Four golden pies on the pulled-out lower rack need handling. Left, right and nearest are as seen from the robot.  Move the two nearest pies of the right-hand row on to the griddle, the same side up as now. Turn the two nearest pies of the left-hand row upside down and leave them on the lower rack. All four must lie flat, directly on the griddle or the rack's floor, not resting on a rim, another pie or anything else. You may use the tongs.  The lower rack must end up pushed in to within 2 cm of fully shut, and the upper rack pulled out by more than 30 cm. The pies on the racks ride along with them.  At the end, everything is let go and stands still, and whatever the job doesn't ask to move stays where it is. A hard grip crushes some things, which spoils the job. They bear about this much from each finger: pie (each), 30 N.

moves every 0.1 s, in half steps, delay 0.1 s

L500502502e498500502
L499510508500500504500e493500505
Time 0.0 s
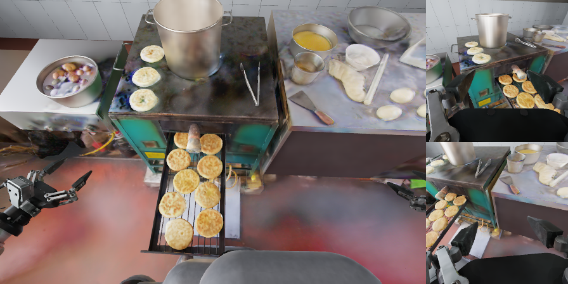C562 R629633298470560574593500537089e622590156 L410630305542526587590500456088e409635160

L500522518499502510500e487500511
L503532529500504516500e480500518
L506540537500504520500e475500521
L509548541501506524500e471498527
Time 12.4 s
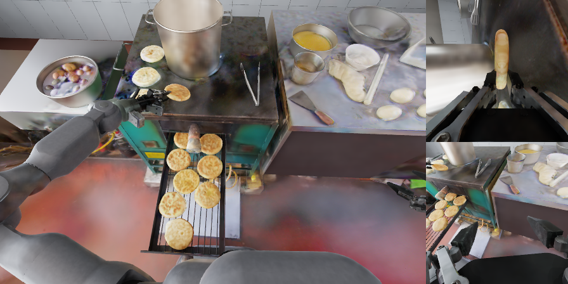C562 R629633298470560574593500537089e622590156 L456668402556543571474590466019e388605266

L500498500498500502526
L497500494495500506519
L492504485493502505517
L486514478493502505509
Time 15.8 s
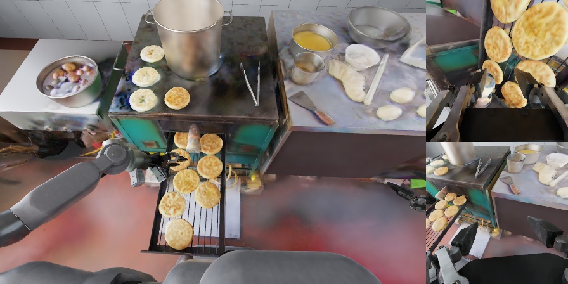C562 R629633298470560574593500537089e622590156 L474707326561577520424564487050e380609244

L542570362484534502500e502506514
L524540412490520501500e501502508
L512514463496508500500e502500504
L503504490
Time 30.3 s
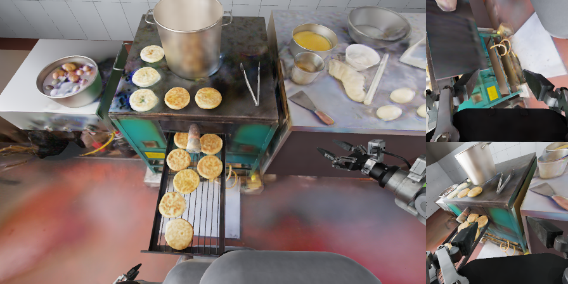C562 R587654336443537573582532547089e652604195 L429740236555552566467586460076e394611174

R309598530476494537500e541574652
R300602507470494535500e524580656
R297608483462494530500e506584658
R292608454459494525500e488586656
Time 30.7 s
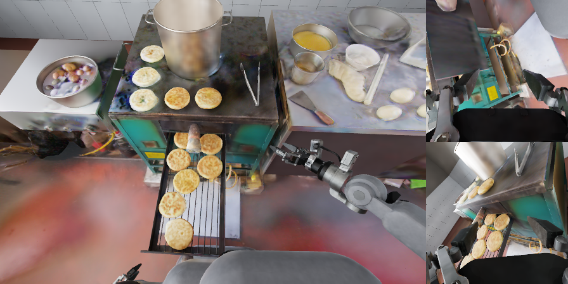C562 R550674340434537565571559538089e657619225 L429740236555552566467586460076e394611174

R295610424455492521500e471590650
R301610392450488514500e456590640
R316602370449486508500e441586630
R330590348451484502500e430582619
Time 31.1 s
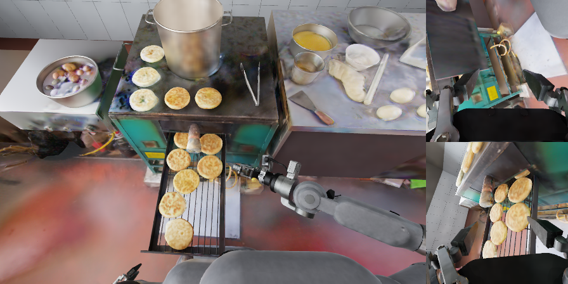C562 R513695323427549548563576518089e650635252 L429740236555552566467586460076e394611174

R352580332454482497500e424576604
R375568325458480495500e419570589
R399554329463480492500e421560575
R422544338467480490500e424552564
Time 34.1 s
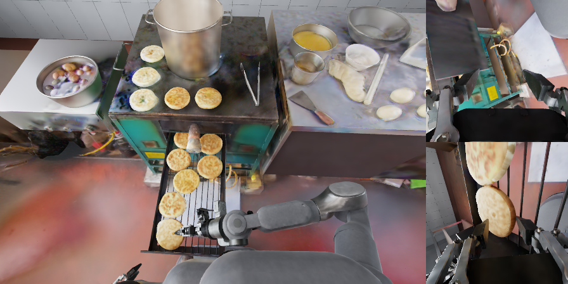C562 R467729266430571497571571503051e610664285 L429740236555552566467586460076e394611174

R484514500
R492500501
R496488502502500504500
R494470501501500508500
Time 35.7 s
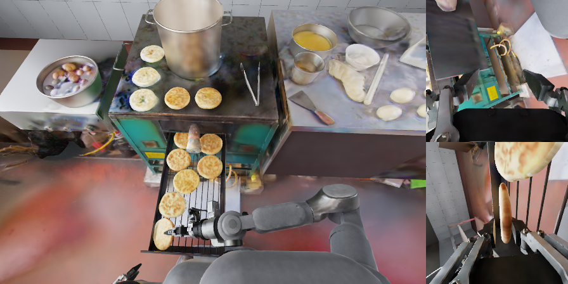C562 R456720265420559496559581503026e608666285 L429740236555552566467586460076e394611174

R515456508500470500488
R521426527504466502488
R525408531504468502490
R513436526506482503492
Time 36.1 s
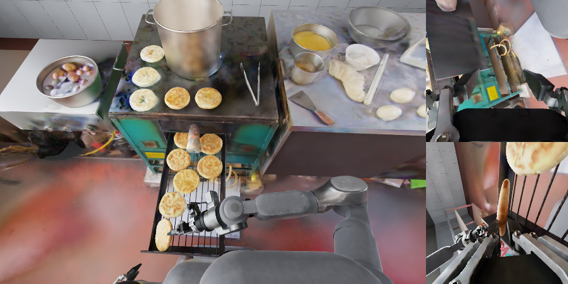C562 R461708264423559475557581515014e609658289 L429740236555552566467586460076e394611174

R501474522506496501494
R500498504502500500495
R500498502500500500495
hold
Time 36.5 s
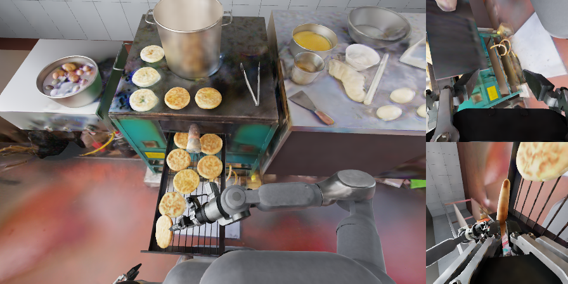C562 R461705267423559476557581518012e610654291 L429740236555552566467586460076e394611174

R500498502500500500504
hold
hold
hold
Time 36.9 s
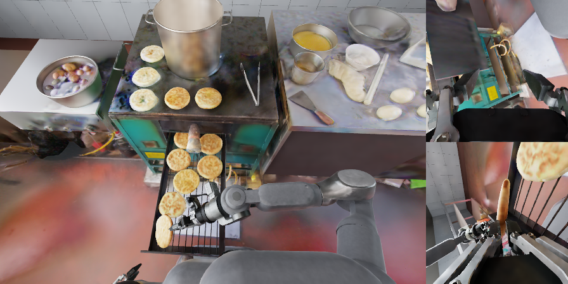C562 R461705267423559476557581518012e612653291 L429740236555552566467586460076e394611174

hold
R530500505500496500500
R559500511500490500500
R568502518500492500500
R539500513537468514500
R512500503573444529500
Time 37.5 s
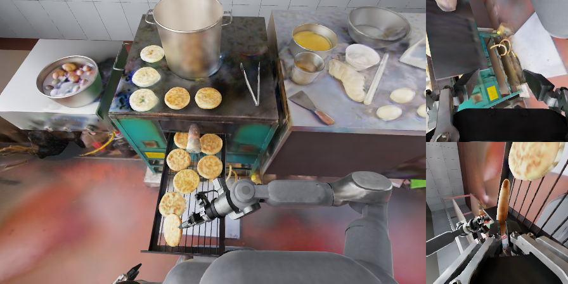C562 R471705269424559472549580534012e618649289 L429740236555552566467586460076e394611174

R501498494581434531500
R503500492581434531500e493442529
R502502496585434532500e487420541
R508506497587434528500
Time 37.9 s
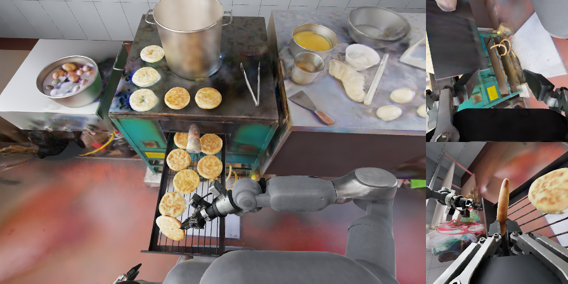C562 R471705270423558472502546589012e618642291 L429740236555552566467586460076e394611174

R505504494585434530500
R503500492583432532500
R503502494583432530500
R504502498583434530500
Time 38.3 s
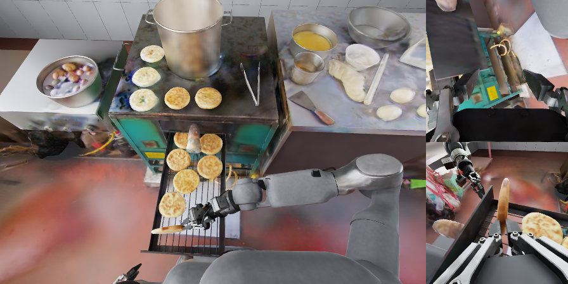C562 R471705269424558471458489590012e615632296 L429740236555552566467586460076e394611174

R502500498583434532500
R504502498583434532500e478448518
R502502498583436532500e476450517
R502502498583436532500
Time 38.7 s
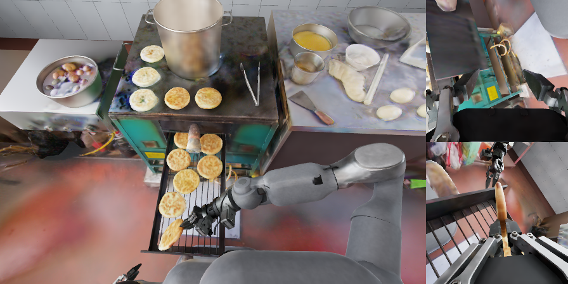C562 R471705270424558471435429527011e612622299 L429740236555552566467586460076e394611174

R530508499552454520500
R558514505519476508500
R567520516510488503500
R568520518510488503500
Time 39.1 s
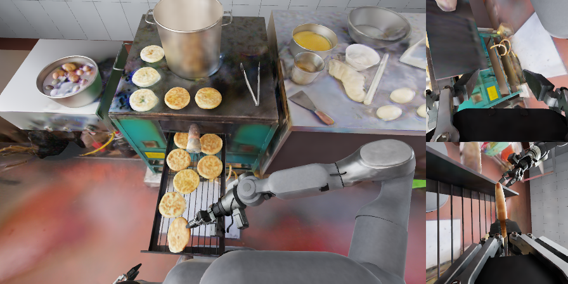C562 R480707271426559468440420492011e615617298 L429740236555552566467586460076e394611174

R571518514509486505500
R567518516509488505500
R537528510511484505500
R512538503513480506500
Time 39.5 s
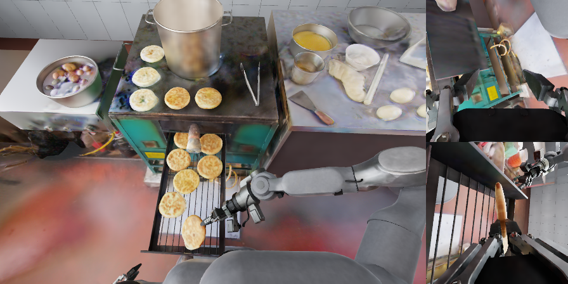C562 R490711273427559465444419480011e622617293 L429740236555552566467586460076e394611174

R500544498506488505500
R499542494
R499524494498500500520e483502510
R497504494500500500520e487488511
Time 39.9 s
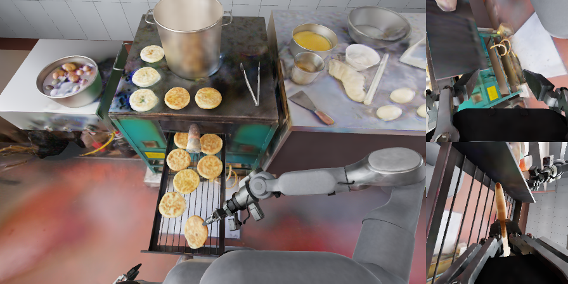C562 R491718273428558462448419474014e620620295 L429740236555552566467586460076e394611174

R506504499505498491531
R512510501508498483521
R514518504510498479524
R518526504513498477515
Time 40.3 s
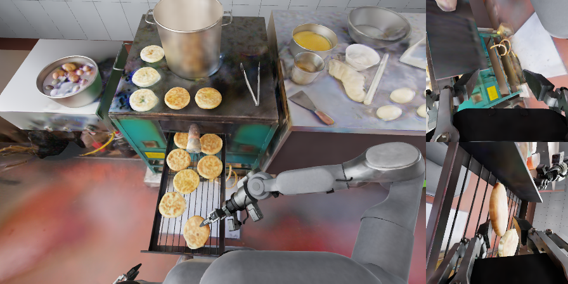C562 R493721275435568466440426469047e616616297 L429740236555552566467586460076e394611174

R520536502513498477509
R518540502510498479500
R518524502505498489500
R520506504
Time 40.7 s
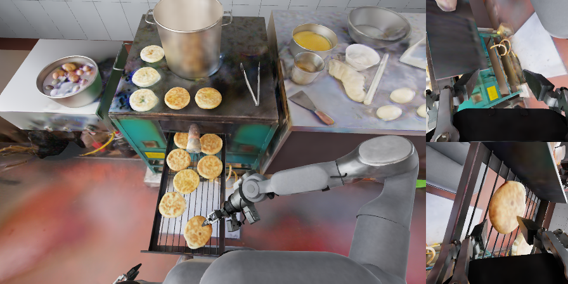C562 R496727276444578471431437464055e612613299 L429740236555552566467586460076e394611174

R523476509
R523452509
R519426508
R515414508
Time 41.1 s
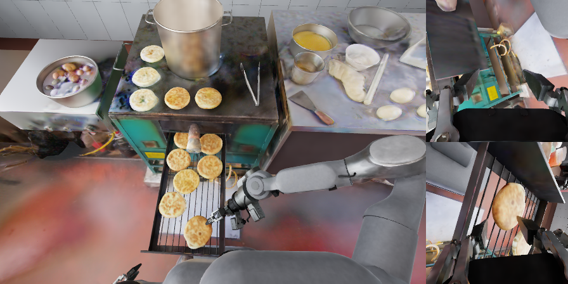C562 R501720278445578470431438464055e616607297 L429740236555552566467586460076e394611174

R507444507
R502480504
R502498496
R501500494
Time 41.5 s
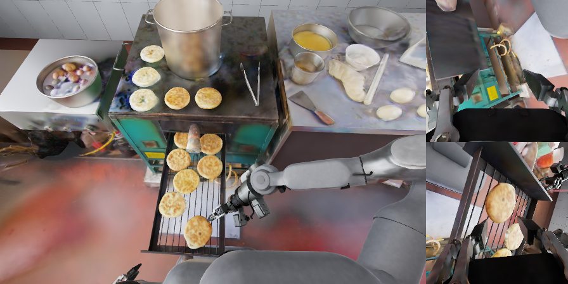C562 R501713279445578471431438463055e619602294 L429740236555552566467586460076e394611174

R500500496
hold
hold
R490502503500504502500e500510502
R460508516501512506500e497536508
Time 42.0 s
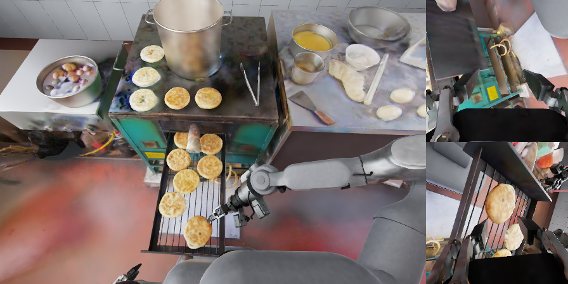C562 R501713279444578471431437464055e618605295 L429740236555552566467586460076e394611174

R426512530503524510500e494572513
R403512541502534514500e490602515
R398510547500542514500e489620509
R408510548495546511500e488626501
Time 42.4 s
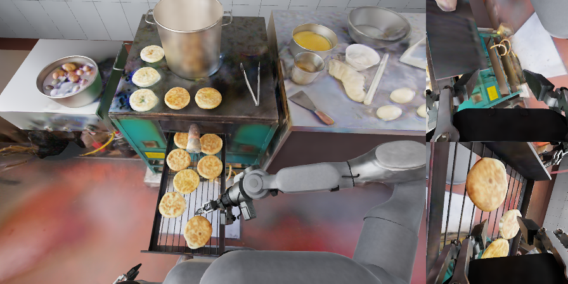C562 R485715289434574488429433478055e617619296 L429740236555552566467586460076e394611174

R427510542489546511500e489618491
R450510534487540509500e492596485
R472510519489526505500e495564487
R487504507496510502500e497530494
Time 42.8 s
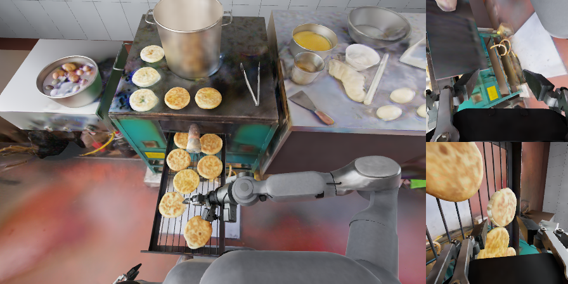C562 R474717296429571502430429502055e616636295 L429740236555552566467586460076e394611174

R496502502
hold
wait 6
R494526503500500500495
R489552505500500500495
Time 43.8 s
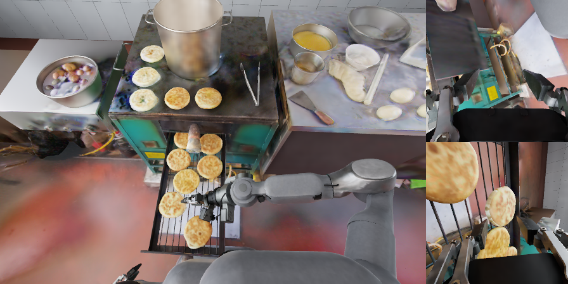C562 R473718297429570503430429502055e614640295 L429740236555552566467586460076e394611174

R480556500
R472544497
R468530498
R472528499
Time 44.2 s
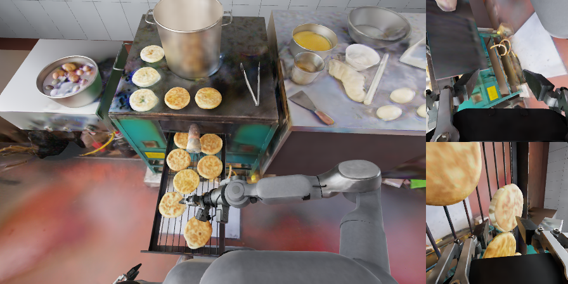C562 R468727297429571502430429503051e609645296 L429740236555552566467586460076e394611174

R480520500
R486516498
R494500499
R498490498500500504500
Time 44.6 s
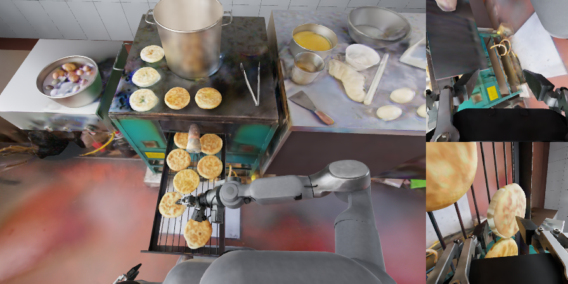C562 R465730297429571502429429503051e606647297 L429740236555552566467586460076e394611174

R496472500499500508500
R492460499501500510500
R480452498500500514500
R470450499500500514500
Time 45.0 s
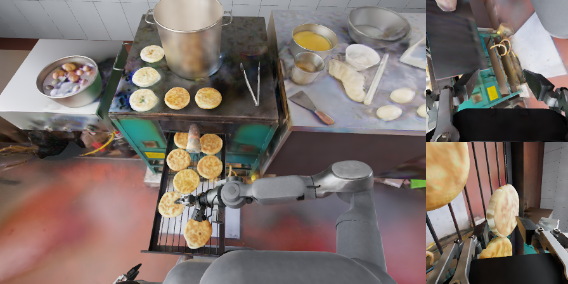C562 R464724297425566503434425503051e607647296 L429740236555552566467586460076e394611174

R470464501501500512494
R466474498501500512494
R476492497499500510488
R484504498499500508488
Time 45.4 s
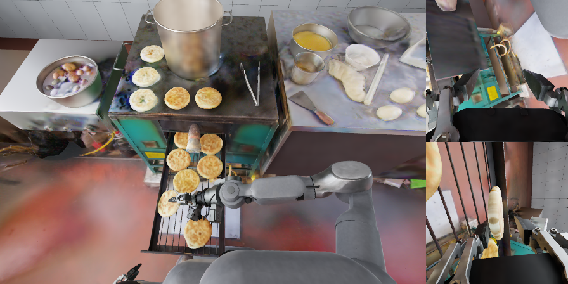C562 R458719297420560503440420503045e607648296 L429740236555552566467586460076e394611174

R496510500500498504488
R502510496500498500488
R502504498500500500488
R502498498500500500488
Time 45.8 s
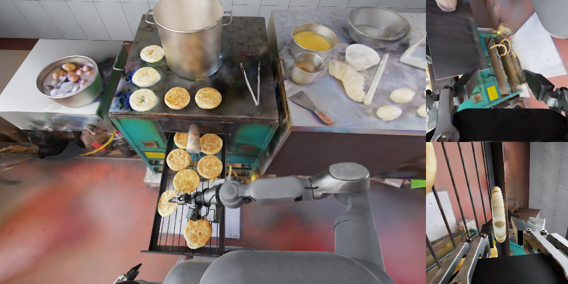C562 R458720297419559503441419503029e607649295 L429740236555552566467586460076e394611174

R508476497500498500488
R516456498500496500488
R522422501500494502488
R526402503502494502489
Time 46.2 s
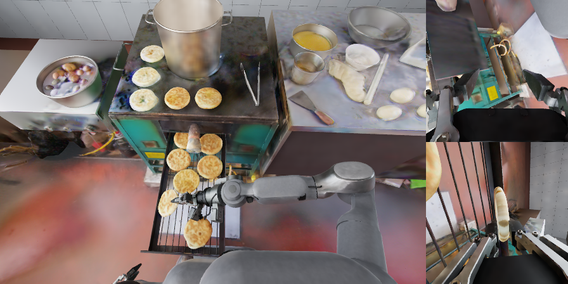C562 R461714297420559500441420502018e609646295 L429740236555552566467586460076e394611174

R516430504504496502490
R504468500502498502492
R500494496500500500493
R500496498500500500495
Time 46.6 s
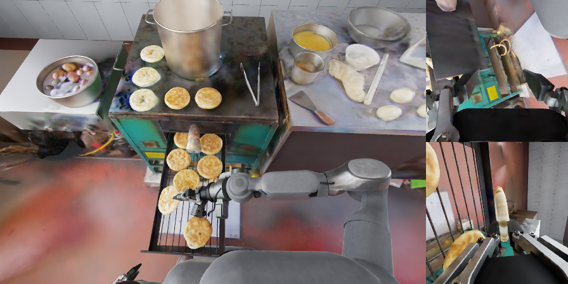C562 R463706297419559500441419501015e613641295 L429740236555552566467586460076e394611174

R500496498500500500495
R500496498500500502504
R500496498
hold
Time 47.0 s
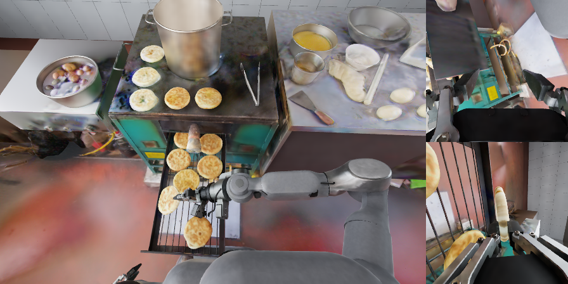C562 R463705297419558500442419501015e613641295 L429740236555552566467586460076e394611174

hold
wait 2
R500500500462528500500
R500500500424556499500
R498500500409564502500
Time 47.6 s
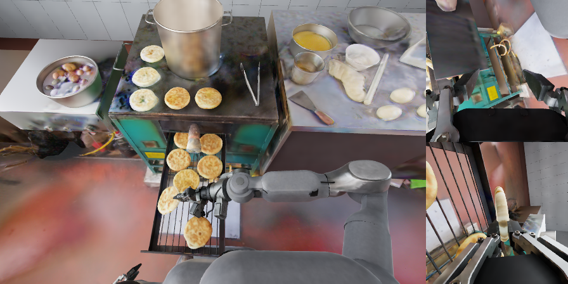C562 R463705297419559501445424534015e614645293 L429740236555552566467586460076e394611174

R498498500409564504500
R500500504409566502500
R500500504409568500500
R498498502409568502500
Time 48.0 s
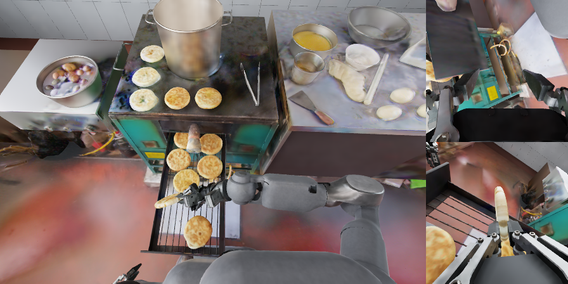C562 R464706297419559500472462588015e615657286 L429740236555552566467586460076e394611174

R494496499411566504500
R494496497409566504500e494524483
R496498500411566502500e498502502
R502502502406570497500
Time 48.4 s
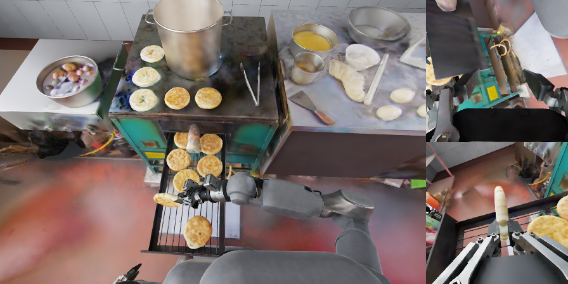C562 R462705296418557501521529593016e613671277 L429740236555552566467586460076e394611174

R504504500396574498500
R501502494389576501500
R499500494389578501500e489528477
R495522475421558501500e500514486
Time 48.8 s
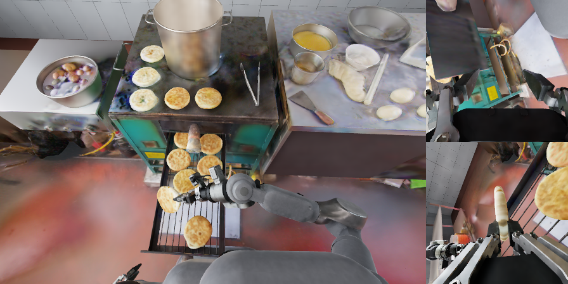C562 R462704296418558501555576535016e611677272 L429740236555552566467586460076e394611174

R495544455458534499500
R492542445478514499500
R494538465480514500500
R495538489476520501500
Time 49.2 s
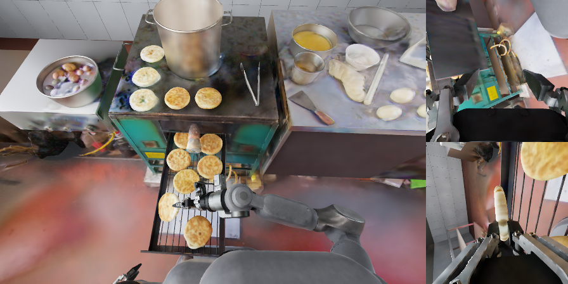C562 R461712290419559503559580507016e610681267 L429740236555552566467586460076e394611174

R497544494484512502500
R498544500494504501500
R498524500498500500515
R498508498500500500515
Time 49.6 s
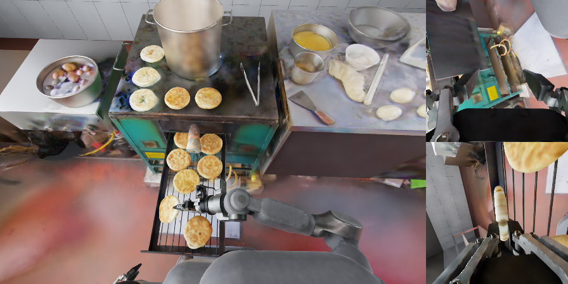C562 R461719289419559503559581497018e610684263 L429740236555552566467586460076e394611174

R504502498500500500527
R512506497500500498519
R525518497500500496517
R531526495500500496509
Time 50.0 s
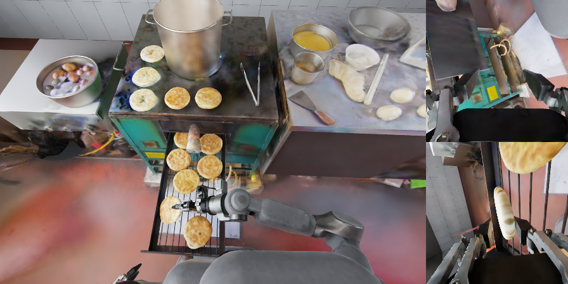C562 R463720289420560504560580498045e612683262 L429740236555552566467586460076e394611174

R535534496498500496505
R533538496
R530528497
R530518497
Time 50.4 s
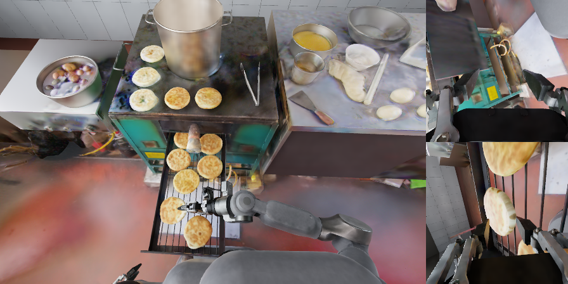C562 R469725289421561504561579497049e616682260 L429740236555552566467586460076e394611174

R530484497
R530456497
R526430499
R520418502
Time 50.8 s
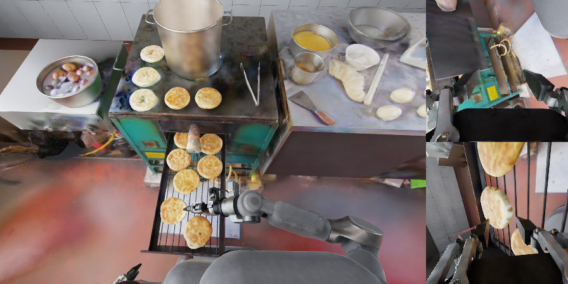C562 R476720288422562503562578496049e621678259 L429740236555552566467586460076e394611174

R509444505
R501478506
hold
hold
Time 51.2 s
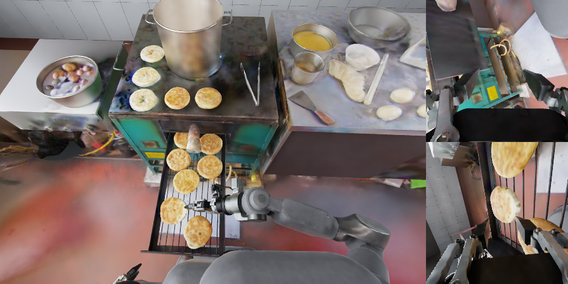C562 R477713288421562503562579497049e625675259 L429740236555552566467586460076e394611174

hold
R506502503e506496497
R521504506500504502500e524486487
R543508513497510506500e547470473
R567512516497514508500e569454458
R587512518497516510500e581438445
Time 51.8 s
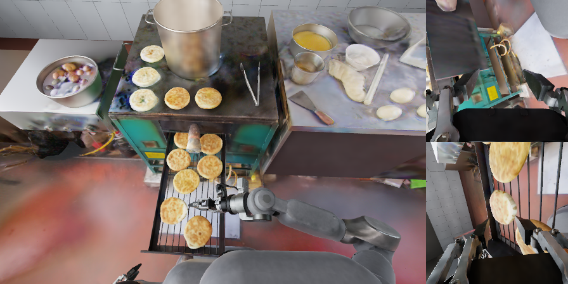C562 R484713291419558508558581493049e632670255 L429740236555552566467586460076e394611174

R602508520497520510500e586422435
R615504519497522510500e587406427
R621494516499522510500e579392425
R625486514503522508500e569384423
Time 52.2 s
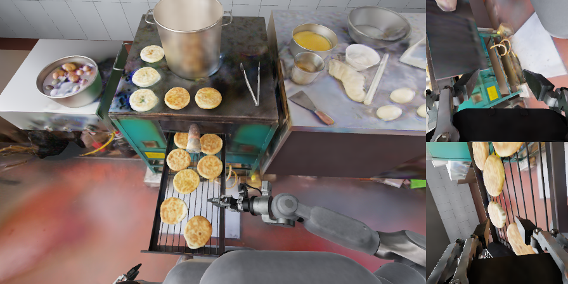C562 R505712296416550519548586485049e647653242 L429740236555552566467586460076e394611174

R622478510503522506500e557380426
R612472505503520506500e542382432
R598468503506516505500e529392441
R581472499506512503500e518408452
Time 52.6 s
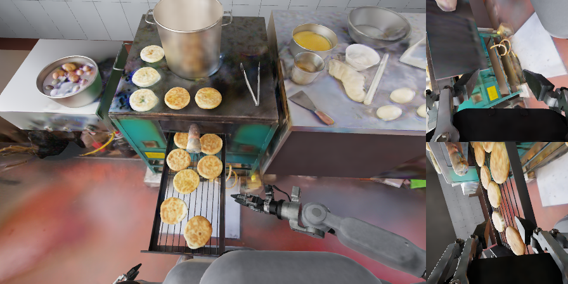C562 R526705299417544533541590482049e657632229 L429740236555552566467586460076e394611174

R561476499504510502500e508428465
R537486496502506502500e505456478
R514494498e501482490
hold
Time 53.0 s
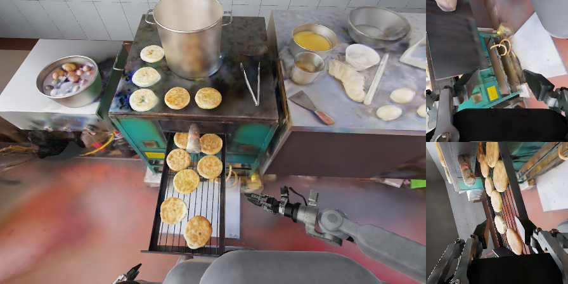C562 R535702299418542538538591482049e658621224 L429740236555552566467586460076e394611174

hold
hold
hold
L528496499504508498500e495506506
L597480495515526492500e486518520
